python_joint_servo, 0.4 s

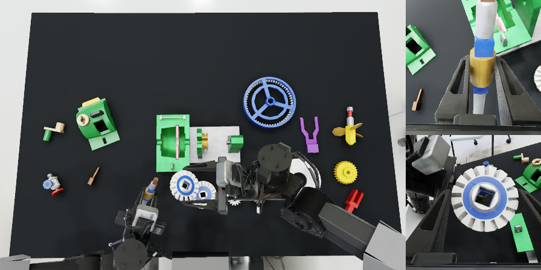R joints 49 90 -79 -2 36 -16, 297 36 297, 0 99 -15, 96 -4 -27, 63. L joints -78 74 -36 -22 69 5, 273 134 199, 84 -12 -53, -30 -92 -25, 22. Camera 325 3 853, 14 0 -99, 0 -100 0
right.servo_j([0.856, 1.574, -1.375, -0.033, 0.634, -0.280])
right.gripper.move(0.063)
left.servo_j([-1.354, 1.291, -0.630, -0.389, 1.201, 0.093])
left.gripper.move(0.022)

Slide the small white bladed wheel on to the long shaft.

right.servo_j([0.919, 1.624, -1.432, -0.039, 0.643, -0.264])
right.gripper.move(0.022)
left.servo_j([-1.405, 1.247, -0.536, -0.581, 1.174, 0.322])
left.gripper.move(0.000)
